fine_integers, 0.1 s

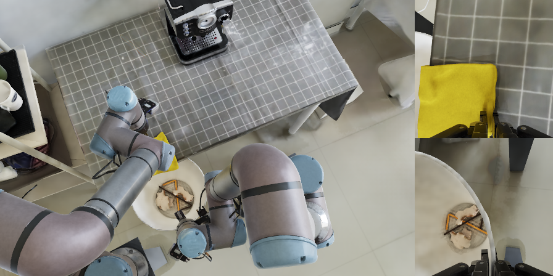R 48 67 660, 23 1 -97, -97 -5 -23, 5. L 360 59 761, -13 0 -99, 99 0 -13, 9. Camera -28 20 1983, 23 -12 -96, -47 -88 0
4750,6739,65992,-21430,20408,-2373,535,36025,5851,76104,-21519,-21507,1439,893

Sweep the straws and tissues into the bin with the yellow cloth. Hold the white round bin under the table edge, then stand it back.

4766,6759,65987,-21429,20413,-2370,5,35535,5819,76023,-21497,-21466,1463,12
